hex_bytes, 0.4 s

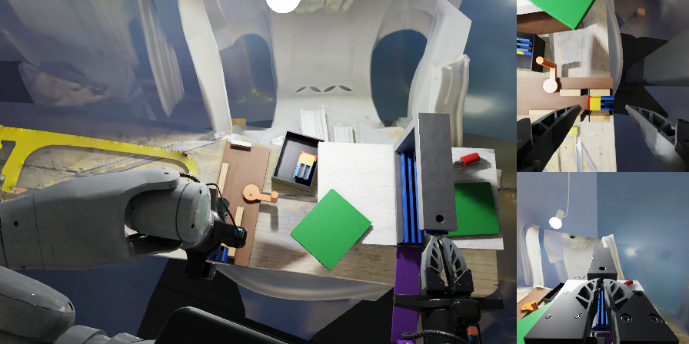R 270 769 119, 4 16 99, 100 1 -4, 8. L -72 910 142, 19 98 -4, -19 0 -98, 72. Camera 992, 0 96 29, 100 0 0

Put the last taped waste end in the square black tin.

80E8047DD8037FC7F4EAD78E8317FC7E27B3805157
